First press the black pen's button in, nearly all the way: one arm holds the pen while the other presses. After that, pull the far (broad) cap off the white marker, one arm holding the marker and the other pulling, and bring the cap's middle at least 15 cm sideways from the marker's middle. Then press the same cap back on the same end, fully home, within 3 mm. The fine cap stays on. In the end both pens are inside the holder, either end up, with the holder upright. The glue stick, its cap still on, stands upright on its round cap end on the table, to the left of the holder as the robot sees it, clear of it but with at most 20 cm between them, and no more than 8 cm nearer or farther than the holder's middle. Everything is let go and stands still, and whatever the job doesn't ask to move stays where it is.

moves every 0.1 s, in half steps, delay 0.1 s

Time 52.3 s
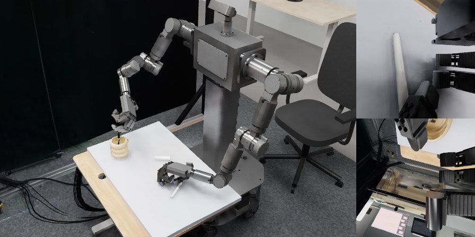C535 R417787650425566494491499600035e447746759 L491841594488598486401489505006e581759587

L505472504500500500506e572532516
L505456505
L504470501
L502494499
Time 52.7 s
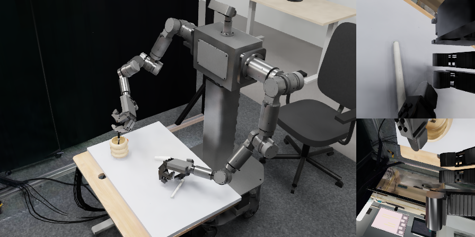C535 R417787650425566494491499600035e447746759 L492834594489598487401489504006e595765590

hold
hold
L501498498
L500496500
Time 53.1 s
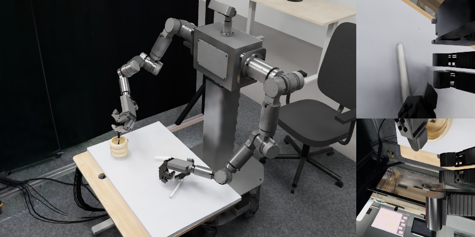C535 R417787650425566494491499600035e447746759 L492834594489598486401490504006e597766590

hold
hold
hold
hold
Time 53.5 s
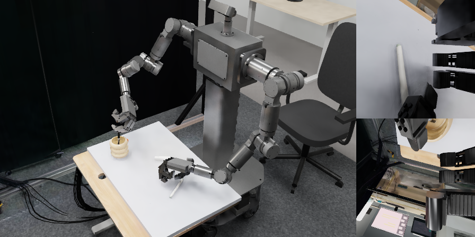C535 R417787650425566494491499600035e447746759 L492834594489598486401489504006e597766590

L506498487500496500527
L508498477500494500527
L510500474498494499513
L509500476498494499500
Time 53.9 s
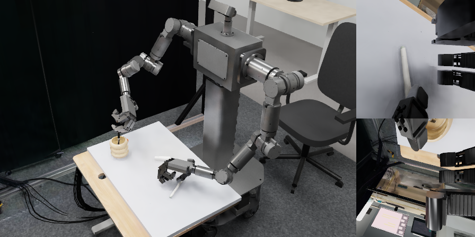C535 R417787650425566494491499600035e447746759 L493833591489598485401490502031e599766590

L508500477500494500500
L507500483500494500500
L506500485
L506502487500496500500
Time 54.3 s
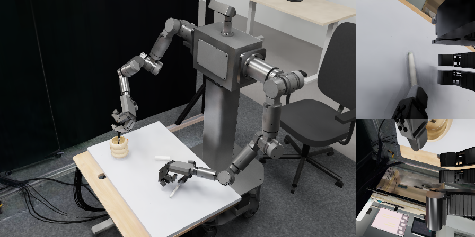C535 R417787650425566494491499600035e447746759 L495833587490598484401490498032e601767590

L504502485500494500500
L506502487
L505502489500496500500
L503500488
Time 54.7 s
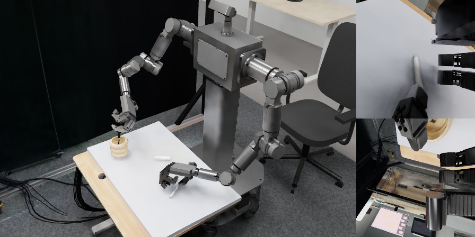C535 R417787650425566494491499600035e447746759 L496834584491598484401490495032e602767589

L503500490
L503502490499498502500
L503502490
L504500493500498500500
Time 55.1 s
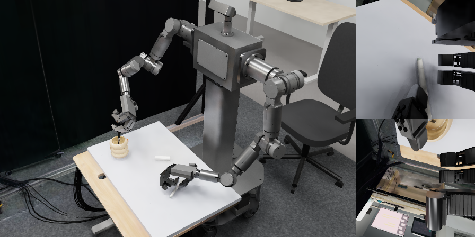C535 R417787650425566494491499600035e447746759 L497834582491598484401489493032e603767589

L504500495
L502500494500498500500
L502500494
L501500496
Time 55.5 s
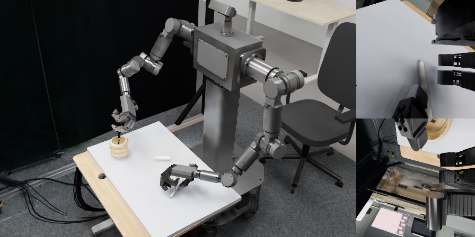C535 R417787650425566494491499600035e447746759 L497834581490598484401489492032e603767589

L501502498
L500504500
L500506500
L500504500
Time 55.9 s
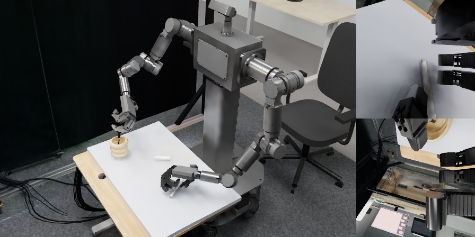C535 R417787650425566494491499600035e447746759 L498835580491598483401490492032e603767589

L500504500
L500504500
L500504500
L498504499
